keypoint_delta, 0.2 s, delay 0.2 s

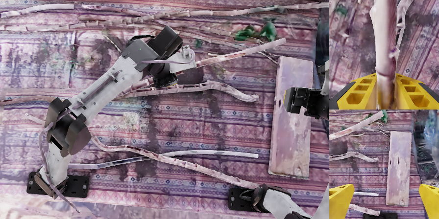R 369 735 194, 2 89 46, 100 3 -8, 94. L 17 915 314, 33 94 8, 30 -2 -95, 19. Camera 1045, 0 98 22, 100 0 0

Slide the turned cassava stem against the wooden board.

R467512491491496492482495520 L522498507470503569461501518
